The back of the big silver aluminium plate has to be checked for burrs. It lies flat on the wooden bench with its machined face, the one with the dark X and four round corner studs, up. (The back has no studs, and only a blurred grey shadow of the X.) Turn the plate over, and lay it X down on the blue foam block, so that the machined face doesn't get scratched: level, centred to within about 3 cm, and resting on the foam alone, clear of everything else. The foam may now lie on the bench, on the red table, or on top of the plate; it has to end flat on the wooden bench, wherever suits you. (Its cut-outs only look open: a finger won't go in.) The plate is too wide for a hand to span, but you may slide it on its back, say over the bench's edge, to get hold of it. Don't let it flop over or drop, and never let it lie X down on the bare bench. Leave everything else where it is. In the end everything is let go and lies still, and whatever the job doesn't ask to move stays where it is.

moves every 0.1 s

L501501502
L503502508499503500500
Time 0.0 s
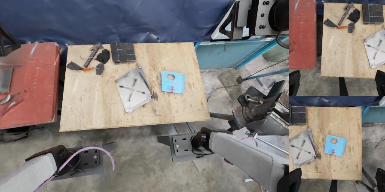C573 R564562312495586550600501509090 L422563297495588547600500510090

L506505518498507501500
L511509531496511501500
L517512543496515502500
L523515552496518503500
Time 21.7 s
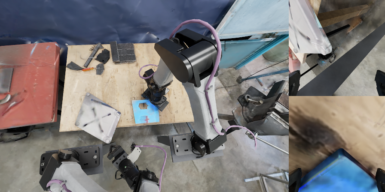C573 R523684292497599486576493435090 L474673229452574547542567439090

R479494501504501505500 L476497506526511514500
R481494502504501505500 L477496509526512513500
R484494505503502505500 L478495512527512513500
R486494506503502505500 L479495513528511512500
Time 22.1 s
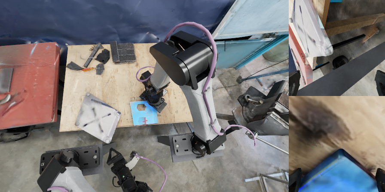C573 R521684290498599487576493435090 L472677227456559567528580448090

R491491511503502505500 L479495516530511512500
R495489515503501505500 L480495518530511512500
R497475517503501505500 L481495521531510512500
R499461518503501505500 L482495522532509512500
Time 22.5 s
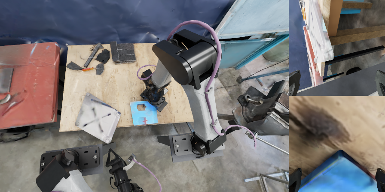C573 R522682292497599488575494434090 L469682228462539584517592465090

R496465514503500505500 L485490520525506510500
R499464512502502503500 L485488521524505510500
R505465508500504501500 L486487521524504510500
R507464508499505501500 L487492520524504510500
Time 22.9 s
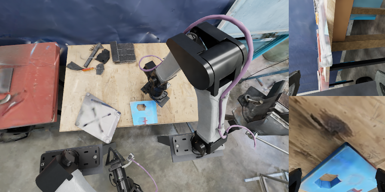C573 R523671297495599490573497432090 L467686231465523591512597480090

R512463517501509501500 L484490520522504510500
R517466521502512500500 L485485518519503510500
R519470522502513500500 L490483513515502508500
R522472524503515499500 L492483510512501507500
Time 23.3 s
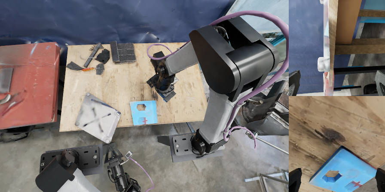C573 R530662302496600491565496424090 L465688235467512594508599490090

R524473525503516499500 L492483509511500506500
R521477523504515500500 L492484509510500506500
R524479523504516499500 L492485509509500506500
R527479524505517499500 L491486509508500506500
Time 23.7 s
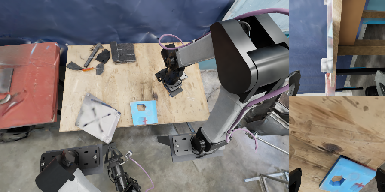C573 R539657307498600493552495415090 L465686235467508594506600494090

R523481522505515499500 L492487507507500505500
R526480523505516499500 L495490504505500504500
R527480523505516499500 L497493502503500502500
R525482521505514499500 L499496501
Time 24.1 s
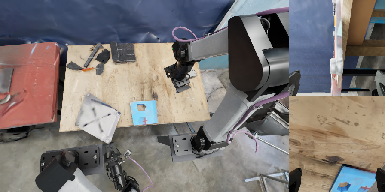C573 R549654312500600494537494407090 L463684237467502594503600499090

R524483519506513499500
R520484516505511500500
R518485516505511500500
R515486516506510500500
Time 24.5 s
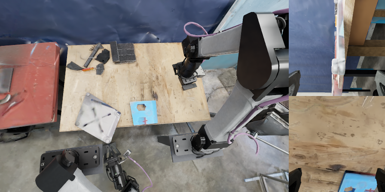C573 R556652313502600494527494404090 L463683237467501595502600499090

R511487515506508500500
R508487514506506500500
R505488514506505501500
R505488515506505501500
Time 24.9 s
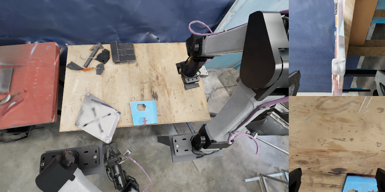C573 R559651314503600494522493403090 L463683237467501595502600499090

R505488515506505501500
R507488515506505500500
R507488514506505500500
R505488513506504500500
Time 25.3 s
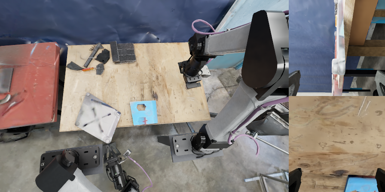C573 R562651314504600494518493402090 L463683237467501595502600499090

R502489513506504501500
R500489513506503501500
R499489514506502501500
R499489514506502501500
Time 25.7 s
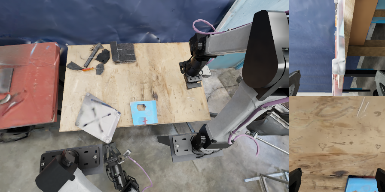C573 R562651315504600494517493402090 L463683237467501595502600499090

R499489514506502501500
R499491511505502501500
R499495507504501501500
R499499503
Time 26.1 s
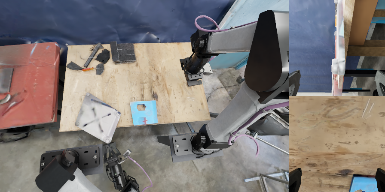C573 R563648317504600498516498401090 L463683237467501595502600499090

R498501502
R498501501
hold
hold
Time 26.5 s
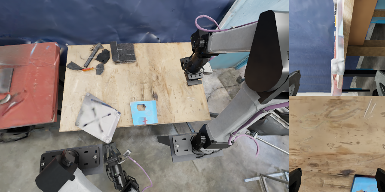C573 R562648318504600499516499401090 L463683237467502595503600499090

R499501499
R499501498
R499501498
R499501498
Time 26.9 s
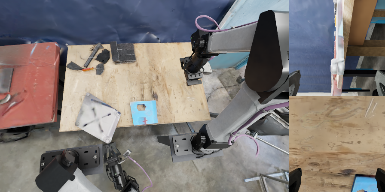C573 R562648318503600500516499401090 L463683237467502595503600499090

R500501497
R500501498
hold
hold
hold
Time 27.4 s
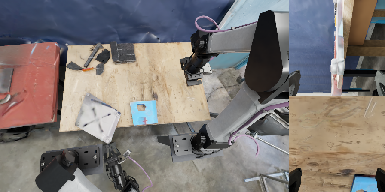C573 R562648318503600499516499401090 L463683237467502595503600499090

L490500512500498502482
L481499523501496503482
L481500523501496503490
L483503528500497501486
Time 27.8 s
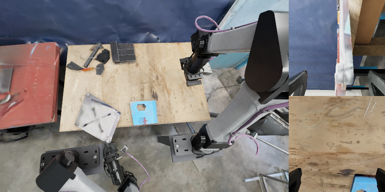C573 R562648318503600499516499401090 L459682242464499593500600500069

L485506532499499500486
L485505533499501500484
L487505530499502500491
L493506521499503499486
